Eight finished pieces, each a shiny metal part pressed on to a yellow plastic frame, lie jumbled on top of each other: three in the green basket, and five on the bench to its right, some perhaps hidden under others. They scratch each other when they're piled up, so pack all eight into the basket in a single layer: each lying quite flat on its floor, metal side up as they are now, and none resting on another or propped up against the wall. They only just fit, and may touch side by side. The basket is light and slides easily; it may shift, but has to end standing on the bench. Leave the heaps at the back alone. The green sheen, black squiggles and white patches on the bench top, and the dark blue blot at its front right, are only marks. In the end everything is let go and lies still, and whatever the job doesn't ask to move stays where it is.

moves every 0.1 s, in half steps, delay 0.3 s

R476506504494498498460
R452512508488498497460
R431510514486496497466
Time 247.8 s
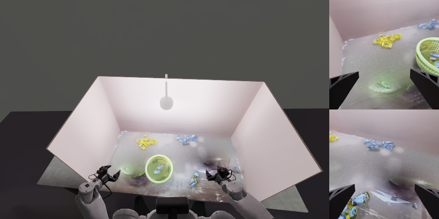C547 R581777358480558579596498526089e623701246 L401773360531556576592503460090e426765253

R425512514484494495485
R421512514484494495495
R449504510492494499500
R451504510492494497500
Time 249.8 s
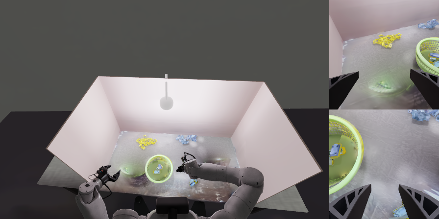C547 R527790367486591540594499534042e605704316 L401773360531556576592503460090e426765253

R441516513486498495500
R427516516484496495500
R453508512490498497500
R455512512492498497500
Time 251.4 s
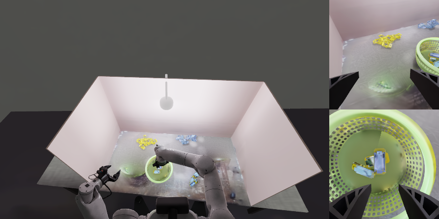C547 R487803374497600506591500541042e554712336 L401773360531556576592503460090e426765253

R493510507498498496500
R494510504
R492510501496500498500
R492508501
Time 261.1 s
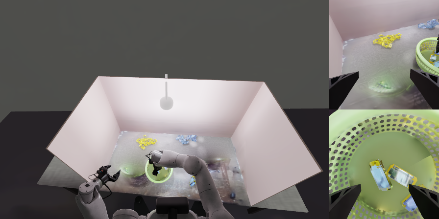C547 R478816371490599505540500592072e539707335 L401773360531556576592503460090e426765253

R496504496505536510500
R493504493503536510500
R494504494505534510500
R494504494507534507500
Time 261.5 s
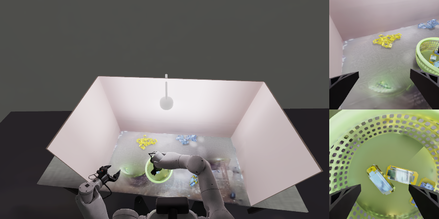C547 R477817371485598511564501577072e544708336 L401773360531556576592503460090e426765253

R493506493505536508500
R491506493505536508500
R496504494507536507500
R494504494508536505500
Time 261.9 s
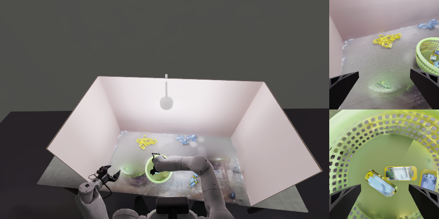C547 R476817371484597520582502557072e548711336 L401773360531556576592503460090e426765253

R496506494508534505500
R491506493506534506500
R493506493506536504500
R491504493508536503500
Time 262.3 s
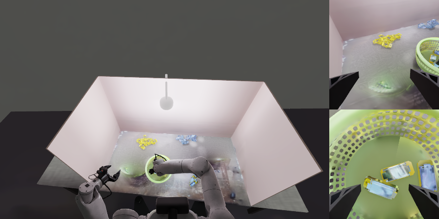C547 R476818372486595529593503536072e549715335 L401773360531556576592503460090e426765253

R489516493506528504500
R490528495504520502500
R494530496502510500500
R496528498
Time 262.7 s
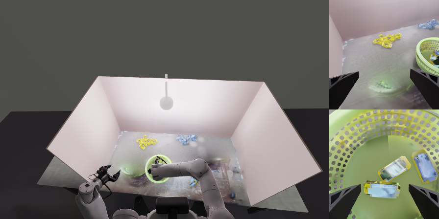C547 R475820371493592539600504508072e547720334 L401773360531556576592503460090e426765253

R500516500500500500476
R500506498500500500476
R498500500500500500487
R498500500500500500488
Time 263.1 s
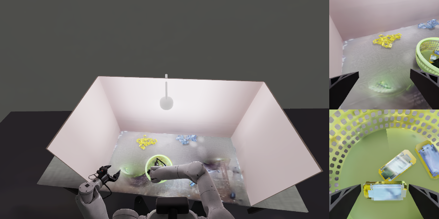C547 R474825371495591540600505501067e544724332 L401773360531556576592503460090e426765253

R498500498500500500488
R498500498500500500488
R500482496496502500490
R500464496490504501490
